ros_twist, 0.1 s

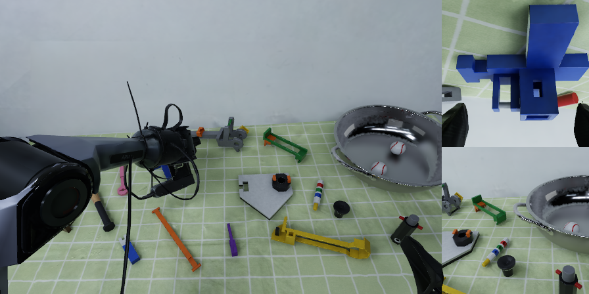R 180 -269 181, 97 14 -21, 13 -99 -8, 100. L 499 178 55, 64 31 -71, -42 91 2, 69. Camera 13 14 547, 71 4 -70, 0 -100 -7

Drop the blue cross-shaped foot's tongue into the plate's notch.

right_twist: {linear: {x: 0.000, y: 0.000, z: 0.000}, angular: {x: 0.00, y: 0.00, z: 0.00}}
right_gripper: {position: 0.100}
left_twist: {linear: {x: 0.023, y: 0.008, z: -0.024}, angular: {x: 0.00, y: 0.00, z: 0.00}}
left_gripper: {position: 0.069}
